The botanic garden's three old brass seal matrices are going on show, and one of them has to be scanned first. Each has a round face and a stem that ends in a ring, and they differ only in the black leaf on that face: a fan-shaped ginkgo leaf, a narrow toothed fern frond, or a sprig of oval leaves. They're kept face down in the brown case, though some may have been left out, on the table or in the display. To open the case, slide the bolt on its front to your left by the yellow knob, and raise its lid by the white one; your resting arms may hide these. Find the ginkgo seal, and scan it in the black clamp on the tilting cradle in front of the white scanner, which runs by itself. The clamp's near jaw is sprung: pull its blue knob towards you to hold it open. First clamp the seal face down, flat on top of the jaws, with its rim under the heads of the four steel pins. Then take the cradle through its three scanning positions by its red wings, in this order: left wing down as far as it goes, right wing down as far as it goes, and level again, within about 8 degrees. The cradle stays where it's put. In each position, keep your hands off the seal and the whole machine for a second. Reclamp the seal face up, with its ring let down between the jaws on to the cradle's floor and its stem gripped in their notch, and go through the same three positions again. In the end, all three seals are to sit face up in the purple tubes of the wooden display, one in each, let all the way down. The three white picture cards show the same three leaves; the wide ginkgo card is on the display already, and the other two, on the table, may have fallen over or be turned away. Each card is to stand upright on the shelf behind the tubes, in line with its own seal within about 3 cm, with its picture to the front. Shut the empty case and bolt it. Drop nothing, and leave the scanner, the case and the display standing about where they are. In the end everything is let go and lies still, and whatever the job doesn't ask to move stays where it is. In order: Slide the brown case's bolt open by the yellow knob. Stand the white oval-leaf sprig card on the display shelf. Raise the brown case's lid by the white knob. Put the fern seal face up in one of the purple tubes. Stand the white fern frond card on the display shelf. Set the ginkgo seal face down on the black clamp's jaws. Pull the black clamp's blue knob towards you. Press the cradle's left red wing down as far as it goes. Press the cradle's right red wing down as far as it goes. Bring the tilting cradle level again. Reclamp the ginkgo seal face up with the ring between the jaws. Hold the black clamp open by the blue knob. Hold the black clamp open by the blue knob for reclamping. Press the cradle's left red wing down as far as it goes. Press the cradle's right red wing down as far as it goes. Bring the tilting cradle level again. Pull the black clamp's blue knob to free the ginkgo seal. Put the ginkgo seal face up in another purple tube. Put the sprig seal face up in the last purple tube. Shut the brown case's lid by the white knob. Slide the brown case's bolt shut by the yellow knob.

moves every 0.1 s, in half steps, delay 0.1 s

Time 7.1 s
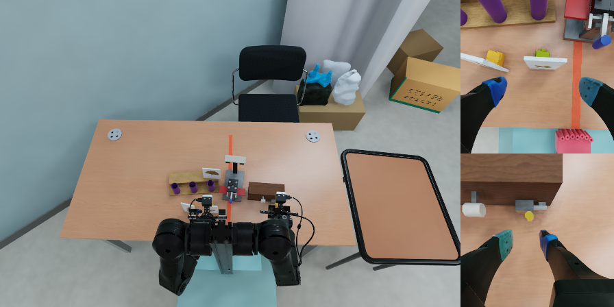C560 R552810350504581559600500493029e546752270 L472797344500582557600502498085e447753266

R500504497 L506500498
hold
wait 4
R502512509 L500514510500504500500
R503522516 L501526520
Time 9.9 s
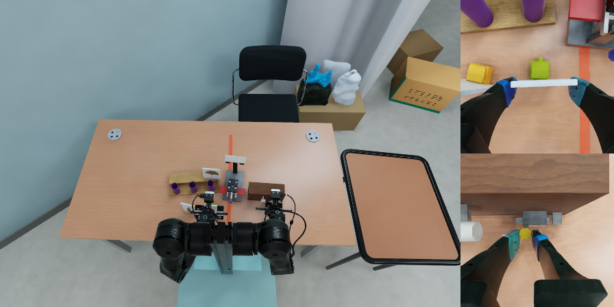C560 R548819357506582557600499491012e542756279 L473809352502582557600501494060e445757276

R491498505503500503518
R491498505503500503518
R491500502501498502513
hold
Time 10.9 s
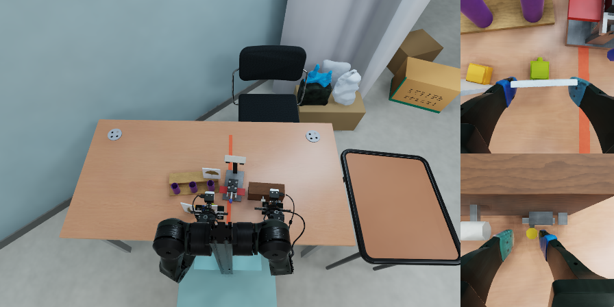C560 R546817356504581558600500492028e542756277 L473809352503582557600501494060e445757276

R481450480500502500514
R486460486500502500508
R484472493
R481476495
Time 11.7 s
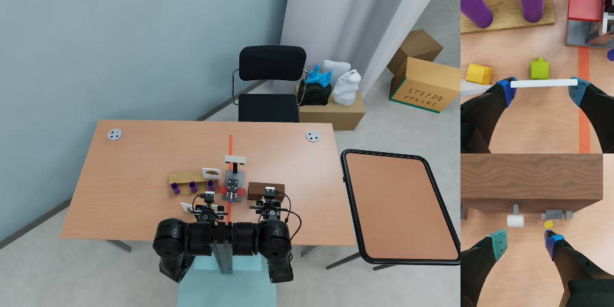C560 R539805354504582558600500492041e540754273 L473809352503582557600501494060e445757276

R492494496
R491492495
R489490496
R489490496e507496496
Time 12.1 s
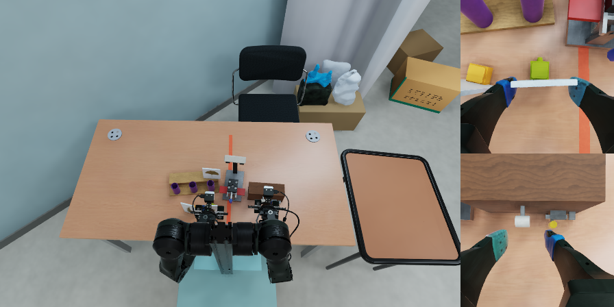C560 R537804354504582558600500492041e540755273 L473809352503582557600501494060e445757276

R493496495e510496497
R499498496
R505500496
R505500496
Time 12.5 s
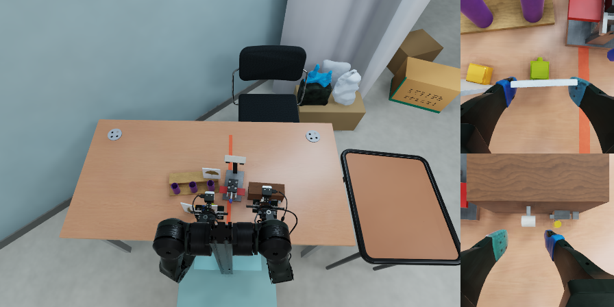C560 R536803354504582558600501492041e540754272 L473809352503582557600501494060e445757276

R503502495
R503502495
R502502496
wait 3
R501510507 L498484501
R500522513 L498466501
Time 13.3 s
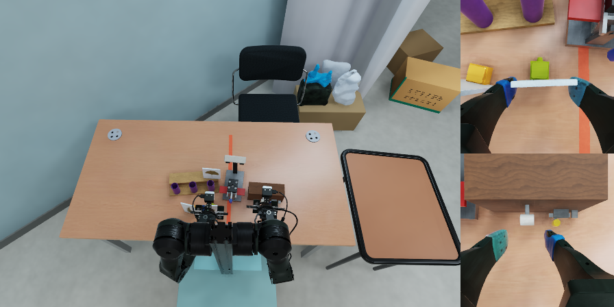C560 R536804353505582557600500491041e540755273 L473808352503582557600500494060e445757277

R498530520 L495444509
R498530525 L492432512500498500490
R495526522 L491436518
R497524521 L488440523504496499490
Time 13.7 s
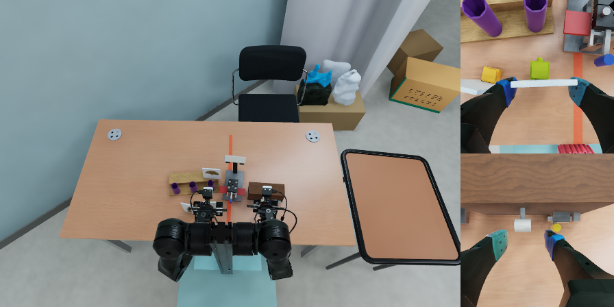C560 R537809356506582556600499491041e540756276 L472798353502583556600500495060e443757278

R497524521 L482442525
R494514515501498502460 L474444534503494500490
R494504508501498502460 L471448540503494500490
R495500504501500502473e508498504 L466460546
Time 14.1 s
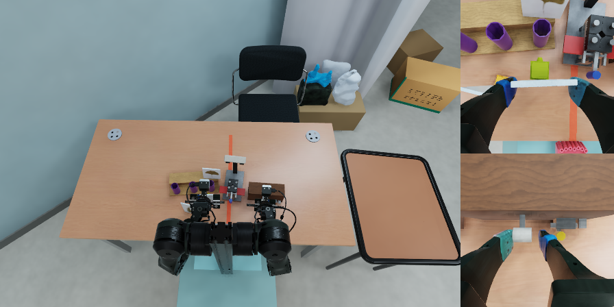C560 R537813359504582557600500492024e540756279 L469787358501582557600500498060e442758283

R501500504501502502481e511498504 L461470553501496502490
R499482508501500502481 L455484555500494503490
R500464510501500502481 L455494555
R502442524 L457500551498494501490
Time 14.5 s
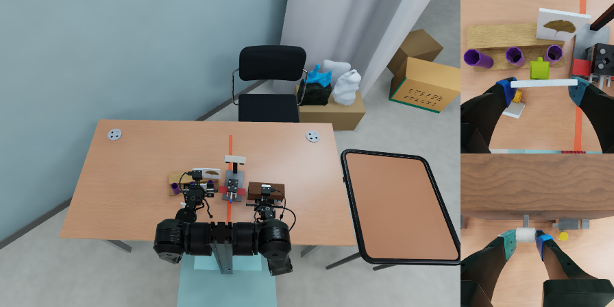C560 R536811359504583556600500492020e541756280 L462782368500582557600500500060e441759293

R501432536 L458502547500494503490
R502440537 L471504534
R502444550507500499490 L471504534500496500490
R505446563507500499490 L468504539
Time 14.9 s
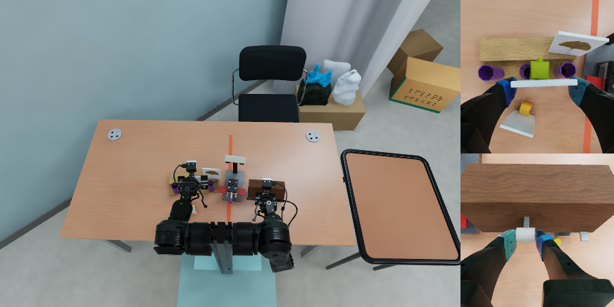C560 R536802363504584554600500492020e542757283 L455782377498582557600500503060e440758300

R505448563510500500490 L468504537
R505466563 L471514531498496501490
R505482566 L473524533
R505486560 L475524526
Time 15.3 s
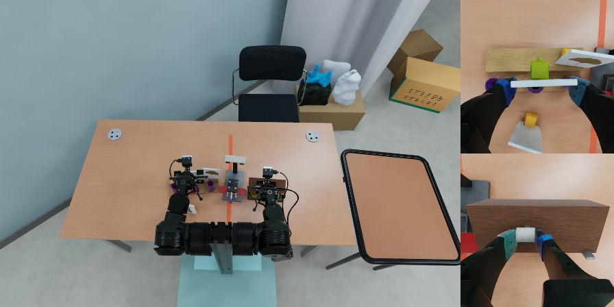C560 R537794375504582557600500492020e543757293 L450783384498582558600500504060e439757304

R507502559 L475530526498496501490
R506514567 L474540529
R505512547 L481532518497496500490
R505518535 L488534510
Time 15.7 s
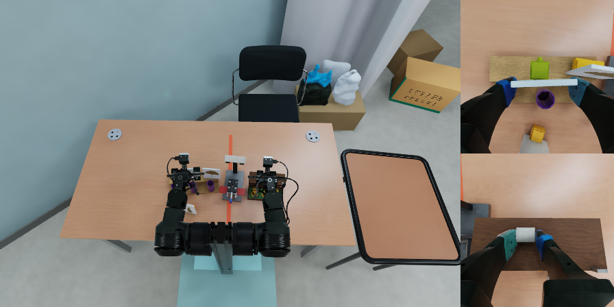C560 R538795388504582557600500492020e541756306 L444790390495582557600501507060e439756308

R505526537 L492540512
R504528533 L492546506
R503526523 L498542504497498500490
R502514512 L503532503
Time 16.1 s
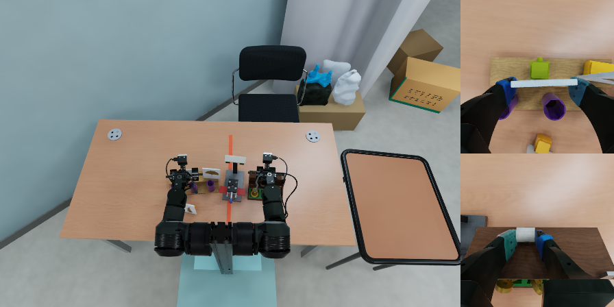C560 R539799394504581558600500492020e540754311 L442796392494582557600502508060e439756309

R501506502 L504528499
R502502499498500501523 L504516499
R502502499500500500523 L506508498
R502502499499500498518 L507502499
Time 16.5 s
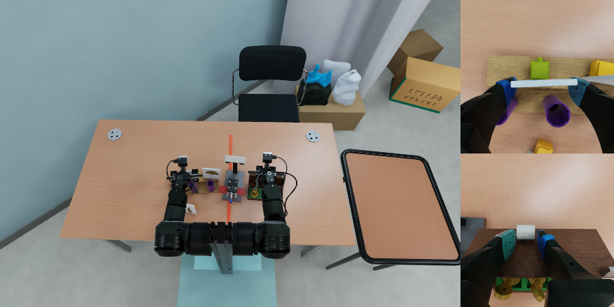C560 R539800395504581558600501492031e539754313 L441800392493582557600502509060e440756310

L507502499
L506502501
L504502499
L504502499
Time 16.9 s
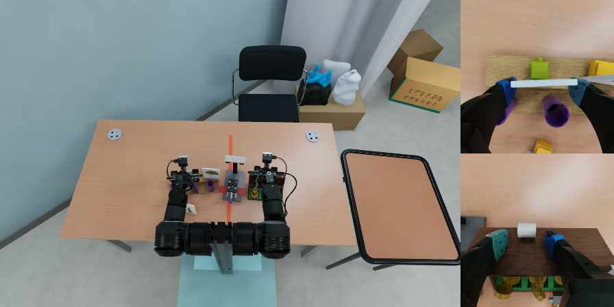C560 R539800395504582558600500492041e540754313 L442800392494582557600501509060e440756310

R499482493
R499464483
R502452465506496501500
R506460444507492499500
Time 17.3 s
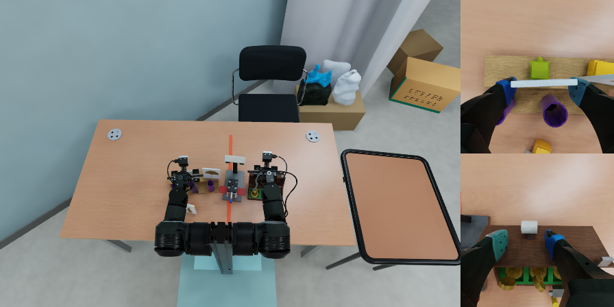C560 R538795393503582558600501493041e541754310 L442800393494582557600501509060e440756310

R508470444507494499500
R509486441508490501500
R511498431511486501500e535500417
R515508420509486498500
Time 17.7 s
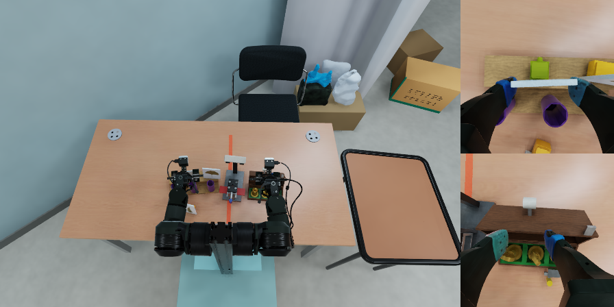C560 R539790382499578563600502499041e545756298 L442800393494582557600501509060e440756310

R510504446506490498500
R506512457506492501500
R508520460507490499500
R509528454503492497500
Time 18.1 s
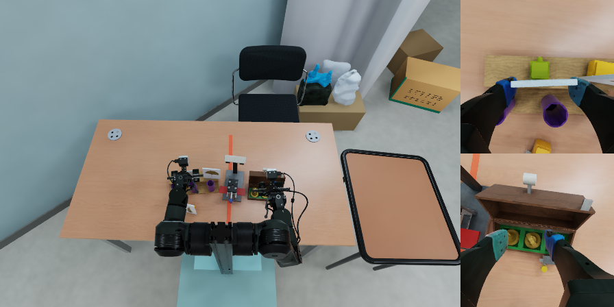C560 R541793370494574567600501508041e550754284 L442800393494582557600501509060e440756310

R508522462504494499500
R506514472504494499500
R505510478
R504508483502496499500
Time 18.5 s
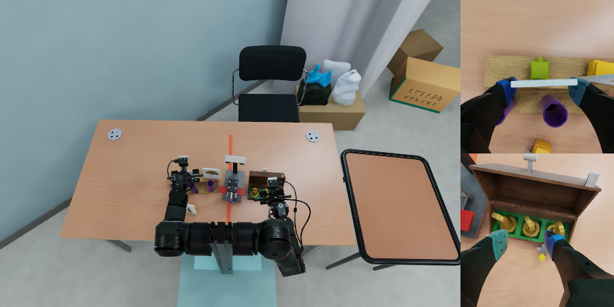C560 R541796365492572568599501511041e551753278 L442800393494582557600501509060e440756310

R506506485
R506510482502496499500
R504510483
R504510483500496500500
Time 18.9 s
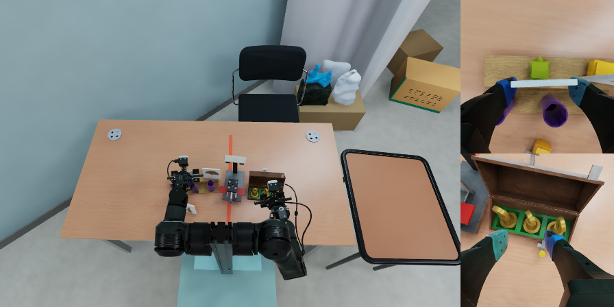C560 R541797363490571570599501513041e551752275 L442800393494582557600501509060e440756310

R506510485
R507506489
R505504493
R503500497
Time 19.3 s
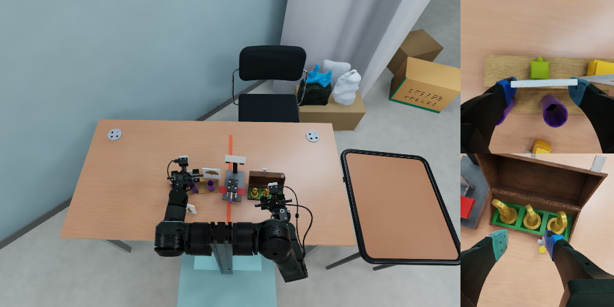C560 R542798361489571570599501515041e552751274 L442800393494582557600501509060e440756310

R503502497
R503502497
R503502497
R503500497
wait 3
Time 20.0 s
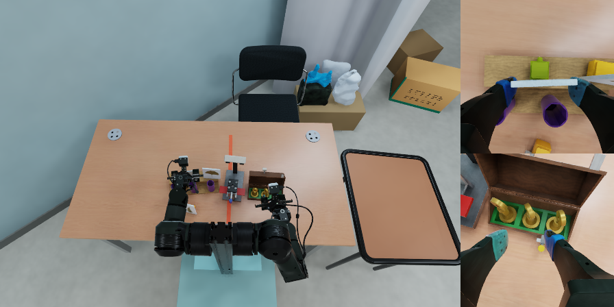C560 R542799361489571570599501515041e552751274 L442800393494582557600501509060e440756310

hold
R515504506496494498490 L500500500500500500517
R531508513490488498490 L500500500500500500517
R554514525485482494494 L500500500500500500514
R563516536482478494500
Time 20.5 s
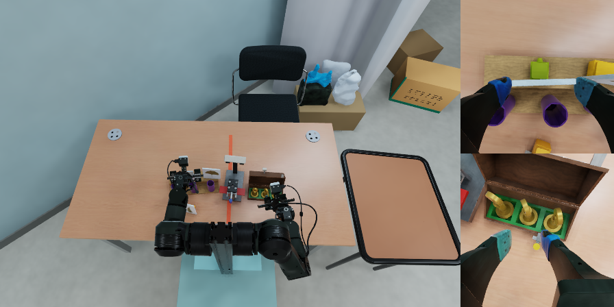C560 R547801362483576563597501524032e556750278 L442800393494582557600501509075e440756310

R548512528488488495500
R525524531492494496500 L499486493
R508544535490490498500 L500472484
R504542533494494499500 L499454470502500499514
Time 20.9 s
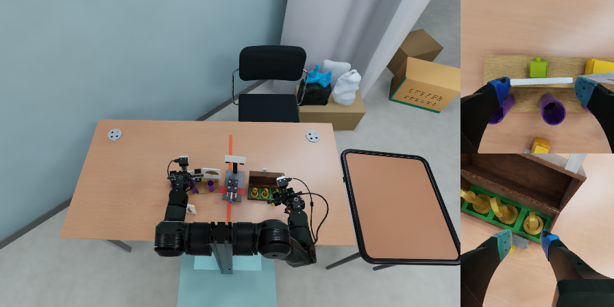C560 R555806368482582555595500532032e560749287 L444798391496582557600500507075e440757308

R494530528 L494444458503500500514
R489520515 L493458469503500500507
R489510509498500501468 L497474458506508501500
R492502506500500500468 L495484437506512501500
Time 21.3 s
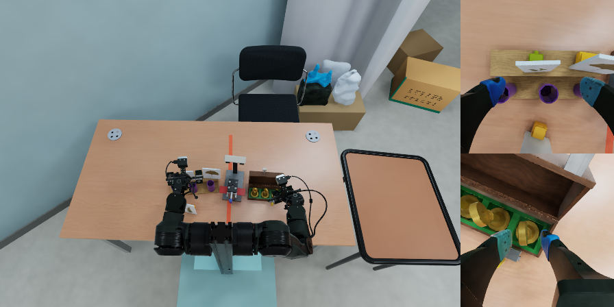C560 R555810371481582554595500532025e558750293 L444790385497581559600500506089e437757302

R494500505500498500482 L493490431504512502500
R493500504500498500492 L495492431506514501500
R495500504500500500492 L496496429508516501500
R495498504501500502492 L494500427507514502500
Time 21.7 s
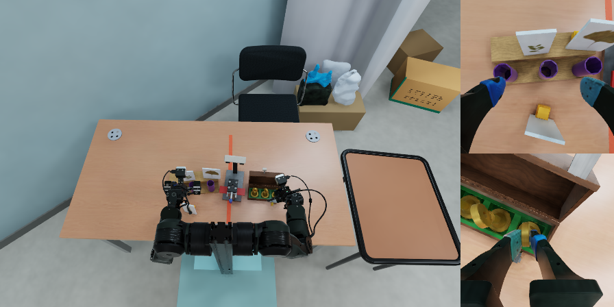C560 R555811371481582554594500533008e558750294 L444788370504578563600499495089e433756286

R495498504 L496508429506514501500
L496514429507516499500
L496522429506514501500
L495522437503512500500
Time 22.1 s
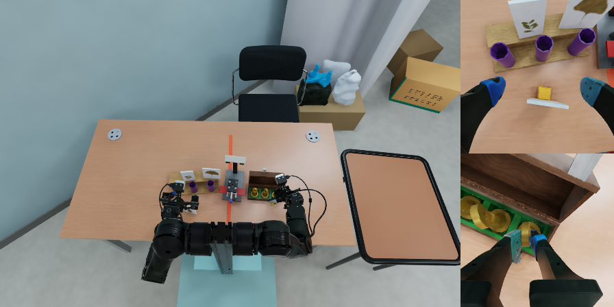C560 R555811371481582554594500533008e558750294 L444790359510574567599499486089e430751272

L498518450503510500500
L497514461503508503500
L497514468501508502500
L495512475501506502500
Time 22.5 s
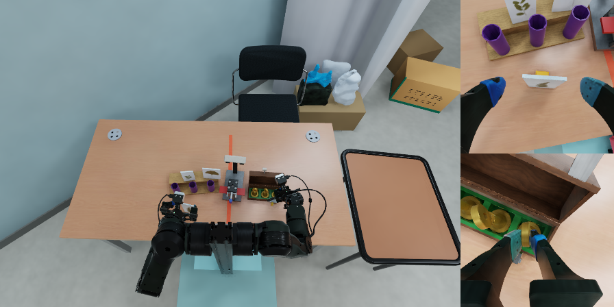C560 R554811371481582554594500533008e558750294 L444793349515571568598500478089e429745263

Re508494501 L493510479
Re508494501 L496508483498504501500
L497506484
L494508484501504502500
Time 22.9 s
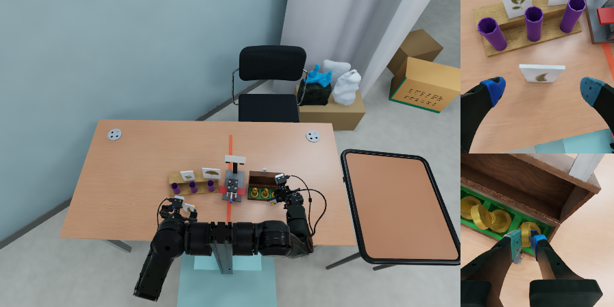C560 R554811371481582554594500533008e559750294 L444795346517571568597500477089e428742260

L497508484
L494508484498504501500
L497504490
L496504495
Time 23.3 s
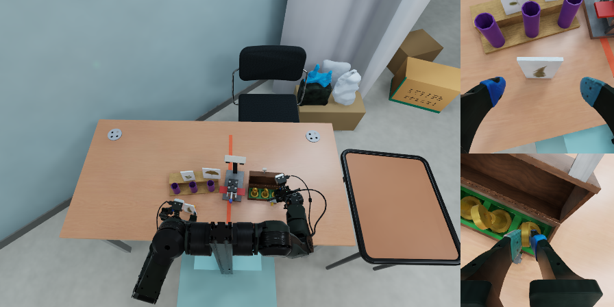C560 R554811371481582554594501533008e559750294 L444796344518570569597500474089e428741259

hold
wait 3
R500490500 L500510510
R500478500 L505522522
R502470499 L507526531
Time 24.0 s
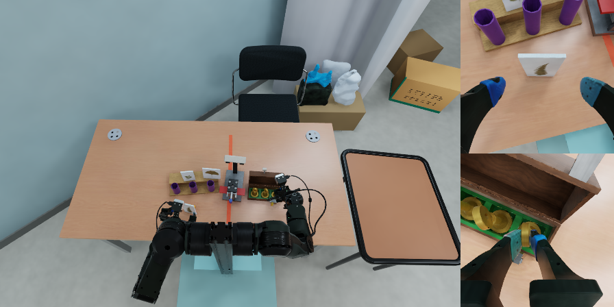C560 R554810371481582554595501533008e559750294 L443798344518571568597500474089e428741259

R500466503 L508524529502498499500
R500472500 L506520523
R507480496 L508516519
R512486495 L506512516
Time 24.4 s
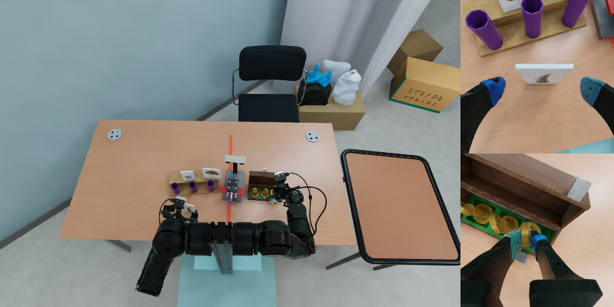C560 R552804372479581554594502534008e560749293 L444803349518571568597501474089e429746265

R510488497 L506510513
R510488497 L505510512
R510490497 L506510513
R512488498 L506508513
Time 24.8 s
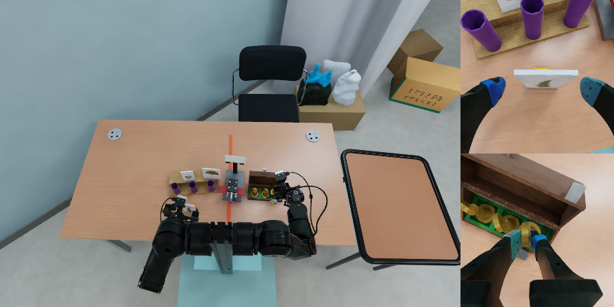C560 R552802372478581554594502534008e561749292 L445804351518571568597501474089e429748267

R512490498 L505508512
R510494497 L504504507500500500460
R510498497 L504500505500500500460
R512498495 L505498503502500499460
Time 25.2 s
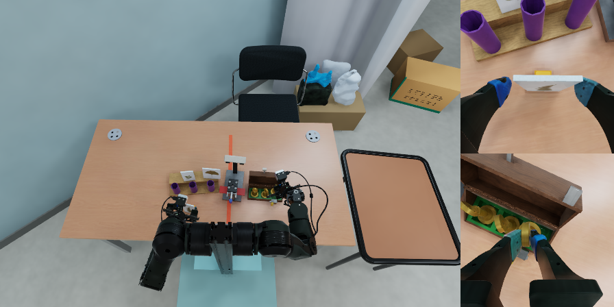C560 R552801372478581554594502534008e561748292 L445806353517571568597501474069e430749268

R512498495 L504498502502500499460
R510498497 L504500502500500500460
R506500498 L503500503500500500460
hold
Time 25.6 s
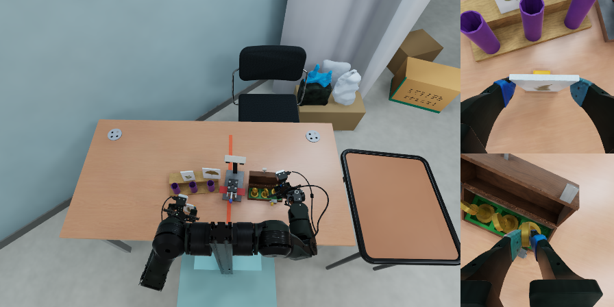C560 R553801372479582554594502534008e562748292 L445806353518571568597501474064e430749268

hold
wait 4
L500480500
L498460501
L492424512503494500490
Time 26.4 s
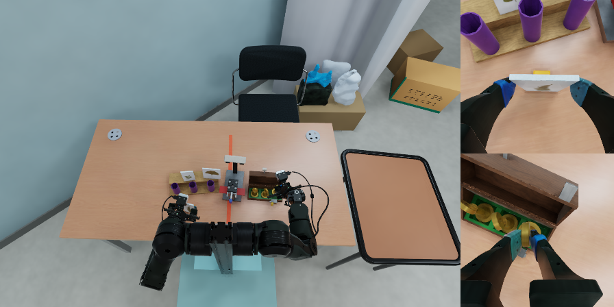C560 R553801371480582554594501534008e562748292 L446804353518571568597500474064e430749268

L484404518501488502490
L475392539504486502490
L468396552504486502490
L458428565507486502490
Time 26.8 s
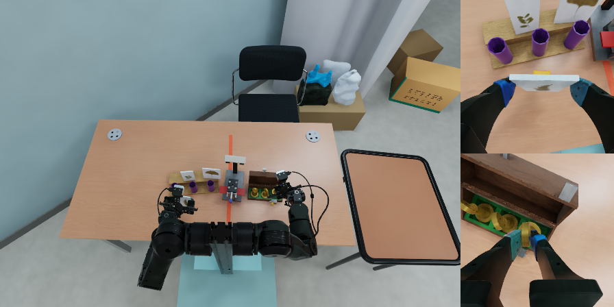C560 R554801371480582554594501534008e562748292 L443787357512573568599499483064e428749270

L458460568507488502490
L455486562500488503490
L469490541501492502490
L470494543501494502490
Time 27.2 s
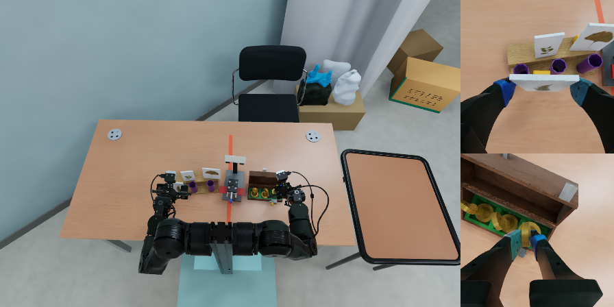C560 R554801371480582554594501534008e562748292 L435779370506571570600500492064e426752281

L462498552500492500490
L455496565501490502490
L470498543500494503490
L474516537500494503490
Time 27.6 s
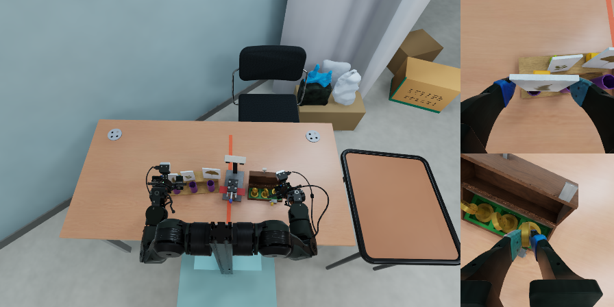C560 R554801371480582554594501534008e562748292 L428779380502571571600499499064e425753290

L469534544500490503490
L464540548498488501490
L480526529499494498490
L488530517500496500490
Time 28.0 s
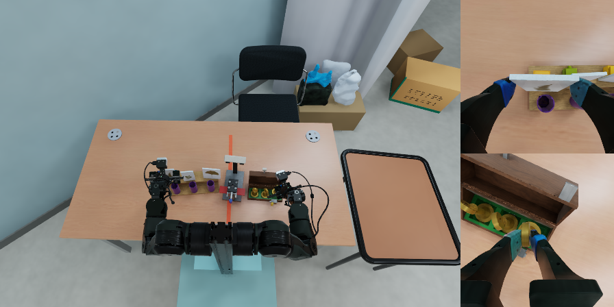C560 R554801371480582554594501534008e562748292 L422784388496571570600500505064e426753298

L493536514
L495540509497498500490
L494530508500496500490
L495522509
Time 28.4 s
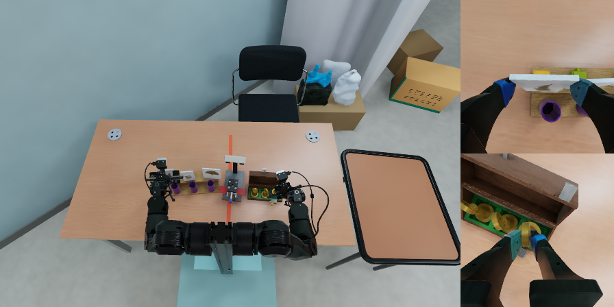C560 R554801371480582554594501534008e562748292 L420791390494571570600501508064e427754300

L498516504
L500512503
L500512503
L501516502
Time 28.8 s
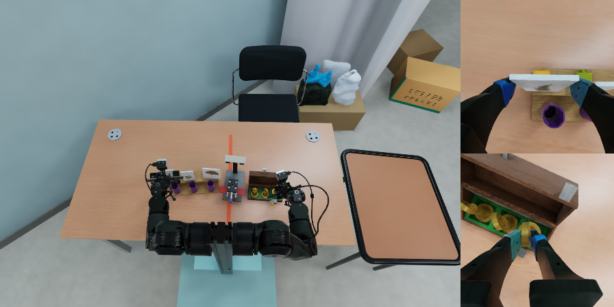C560 R554801371480582554594501534008e562748292 L420794391493571570600500509064e428754301

L500516500
L500514500
L501510502
L501504502
